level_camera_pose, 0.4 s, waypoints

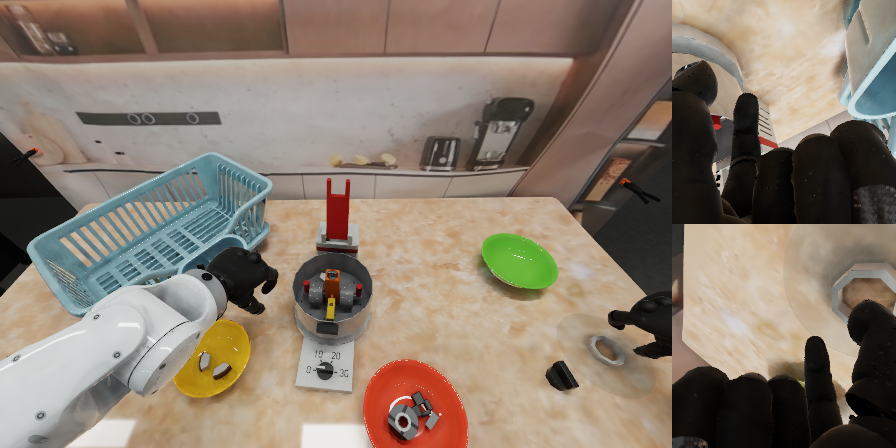R 574 551 226, 0 100 0, 8 0 -100, 35, tips -9 -131 187, -9 -169 186, -10 -141 106, 3 -138 95, 18 -131 88. L -139 472 269, 35 93 -6, 3 6 100, 24, tips -4 137 181, -2 172 178, -14 141 92, 4 140 85, 17 139 82. Camera 615, 0 71 70, 100 0 0
R644638306500600500508500400035t500500500i500500500m500500500r500500500l500500500 L465618317535593494503506600024t500500500i500500500m500500500r500500500l500500500

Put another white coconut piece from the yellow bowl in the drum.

R644638306500600500509500400038t501500500i500501500 L451626303535594503461512591029i500499500
